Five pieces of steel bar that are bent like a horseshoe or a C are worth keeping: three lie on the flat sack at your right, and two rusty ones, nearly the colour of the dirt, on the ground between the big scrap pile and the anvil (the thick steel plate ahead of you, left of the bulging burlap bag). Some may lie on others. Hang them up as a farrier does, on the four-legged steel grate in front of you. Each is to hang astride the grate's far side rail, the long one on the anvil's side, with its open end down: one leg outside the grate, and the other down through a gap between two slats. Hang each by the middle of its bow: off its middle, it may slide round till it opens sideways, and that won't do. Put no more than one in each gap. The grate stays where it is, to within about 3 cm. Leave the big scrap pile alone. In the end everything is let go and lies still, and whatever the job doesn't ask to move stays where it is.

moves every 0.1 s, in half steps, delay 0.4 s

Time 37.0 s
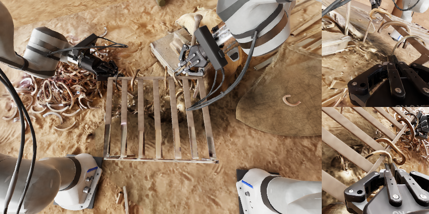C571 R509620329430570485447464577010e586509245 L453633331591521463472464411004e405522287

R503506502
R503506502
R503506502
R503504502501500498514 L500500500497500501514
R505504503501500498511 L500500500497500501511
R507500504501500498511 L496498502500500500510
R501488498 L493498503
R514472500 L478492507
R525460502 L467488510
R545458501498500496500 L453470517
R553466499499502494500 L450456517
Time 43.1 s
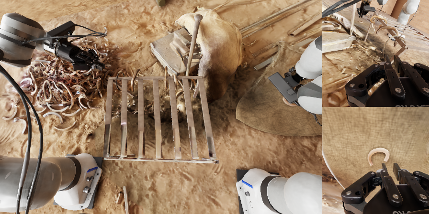C571 R643653321543590501469514594020e603508244 L433625340591521463472464411015e398524289

R502496504
R502496504
R502496504
R502496501
hold
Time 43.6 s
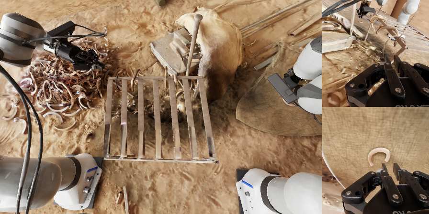C571 R643654321544590500470515594020e603509245 L433625340591521463472464411015e398524289

hold
R503506499499504504511
R506516502499508509511
R508528503497514515508
R510534507497518519500
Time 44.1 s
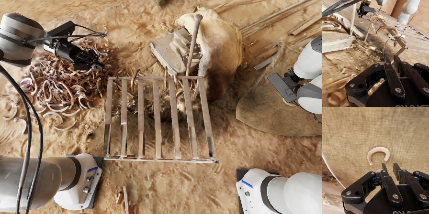C571 R643654321544590501470514594020e604509246 L433625340591521463472464411015e398524289

R507532504497518522500
R505526503498514521500
R502516501498508513500
R501514503498502506500
R501514503
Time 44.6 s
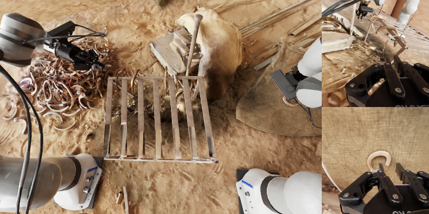C571 R645660321532594494481513597032e607511250 L433625340591521463472464411015e398524289

R503516499
R504512501
R506510502
R503510502
R503510502
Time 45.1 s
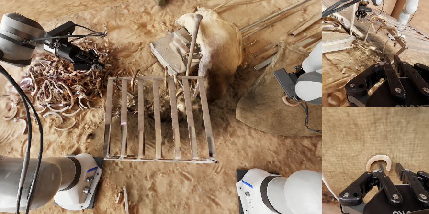C571 R646664321527596492483513598032e610513253 L433625340591521463472464411015e398524289

R502508501
R502504501
R502504501
hold
hold
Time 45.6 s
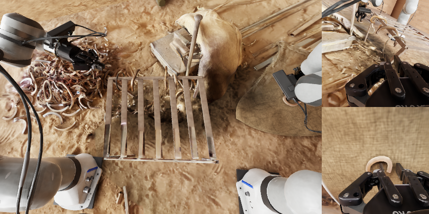C571 R647666321527596492483513598032e611514255 L433625340591521463472464411015e398524289

hold
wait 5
R499500502500500500469
R499500502500500500469
R500500500500502500473
R501500498500502500482
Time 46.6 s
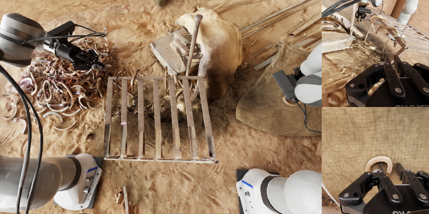C571 R647666321527596492483512598032e612514255 L433625340591521463472464411015e398524289

R500500500500500500492
R500500500500500500493
R497488501500500500493
R497476501500500500493
R484438502498502503493
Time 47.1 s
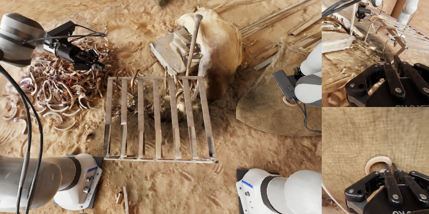C571 R647666321527596492484512598008e611514254 L433625340591521463472464411015e398524289

R470412502496502507493
R447396503493504514493
R435402505491506518493
R428418507488506521493
R430424511490506519493
R431438510491508521493
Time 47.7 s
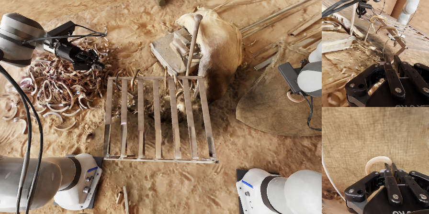C571 R642651322523597490485514598008e605510246 L433625340591521463472464411015e398524289

R434442509491508521493
R435450507488506521493
R437452509490506519493
R440458508490508519493
R440462508490508519493
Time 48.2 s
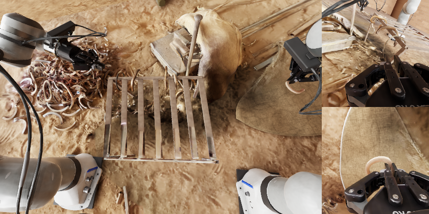C571 R624633325504598481488520597008e597506238 L433625340591521463472464411015e398524289

R440464508490508519493
R438464510491506521493
R437466509491506521493
R436468510490508519493
R436470510490508519493
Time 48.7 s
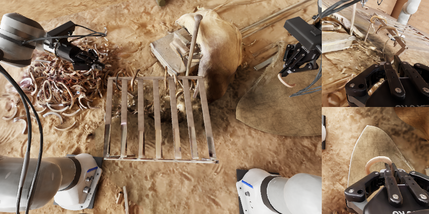C571 R608622327486595472490527596008e597507239 L433625340591521463472464411015e398524289

R436470510490506519493
R436470510491508521493
R433472511490508519493
R431476510490508519493
R432476508490506519493
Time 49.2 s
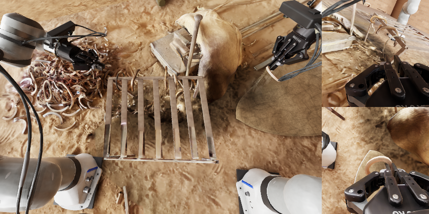C571 R592614329468588466491533594008e598508243 L433625340591521463472464411015e398524289

R432478508491506521493
R432478508491508521493
R430482509490508519493
R431484510490508519493
R431486510490506519493
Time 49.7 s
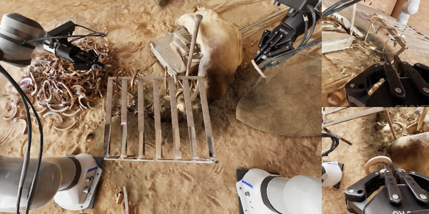C571 R575608331451578461490540591008e599509248 L433625340591521463472464411015e398524289

R431488510491506521493
R433490506490508519493
R436492506490508519493
R443494503491508521493
R447494503491508521493
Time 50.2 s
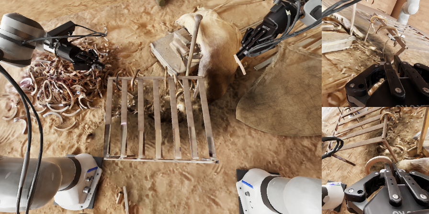C571 R557605333436564458488546588008e599511253 L433625340591521463472464411015e398524289

R453498502492508519493
R456498502491506518493
R460500500490506519493
R463500502491508521493
R468502501491508521493
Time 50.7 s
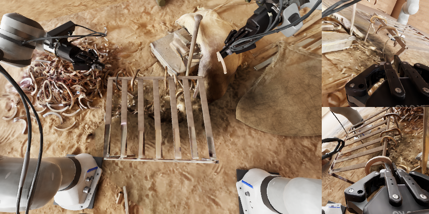C571 R543604334423548458486551585008e600514258 L433625340591521463472464411015e398524289

R471500497492508519493
R482498498494504513493
R487500498495504511493
R486498500494504513493
R484500499493504514493
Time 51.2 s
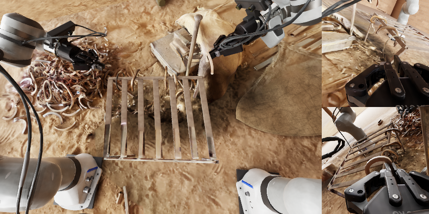C571 R534605334414531460482555581008e601516263 L433625340591521463472464411015e398524289

R485502497495504511493
R487498498496504509493
R488498497497504508493
R491502496498502506493
R494500498
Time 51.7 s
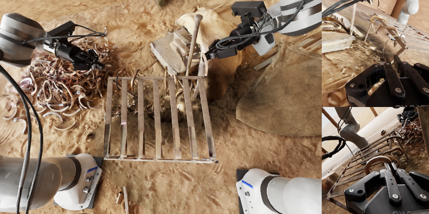C571 R531606333410520461479558579008e602519266 L433625340591521463472464411015e398524289

R496498499
R497496501
hold
hold
hold
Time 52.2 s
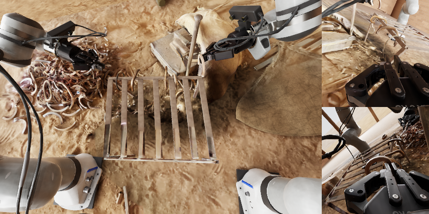C571 R528606333409517462478558578008e602519267 L433625340591521463472464411015e398524289

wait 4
R492502497499502497493
R486504493499504494493
R479514488499504490493
R479520488501504488493
R487530494500502493493
R498532496
R504536498
